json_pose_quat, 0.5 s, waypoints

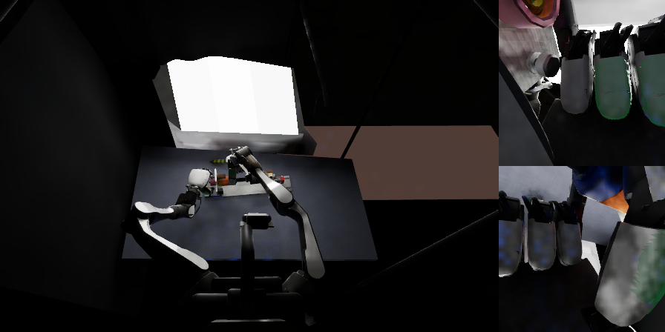R 509 98 94, -52 45 -73, -83 -6 55, 42, tips 29 107 71, 31 39 76, 19 75 5, 35 73 -7, 50 72 -24. L 496 200 87, 33 -77 -54, 91 10 41, 44, tips 38 -113 67, 38 -44 70, 19 -76 8, 34 -74 -5, 46 -74 -24. Camera -182 24 1294, 54 -1 -84, 0 -100 1
{"right": {"position": [0.509, 0.098, 0.094], "rotation": [0.043, 0.628, -0.686, -0.365], "gripper": 0.042, "thumb": [0.029, 0.107, 0.071], "index": [0.031, 0.039, 0.076], "middle": [0.019, 0.075, 0.005], "ring": [0.035, 0.073, -0.007], "little": [0.050, 0.072, -0.024]}, "left": {"position": [0.496, 0.200, 0.087], "rotation": [0.452, 0.655, 0.586, -0.153], "gripper": 0.044, "thumb": [0.038, -0.113, 0.067], "index": [0.038, -0.044, 0.070], "middle": [0.019, -0.076, 0.008], "ring": [0.034, -0.074, -0.005], "little": [0.046, -0.074, -0.024]}}

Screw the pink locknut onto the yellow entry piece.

{"right": {"position": [0.509, 0.099, 0.094], "rotation": [0.039, 0.628, -0.685, -0.367], "gripper": 0.030, "thumb": [0.029, 0.108, 0.071]}, "left": {"position": [0.496, 0.202, 0.089], "rotation": [0.348, 0.618, 0.657, -0.257], "gripper": 0.050, "thumb": [0.038, -0.113, 0.066]}}
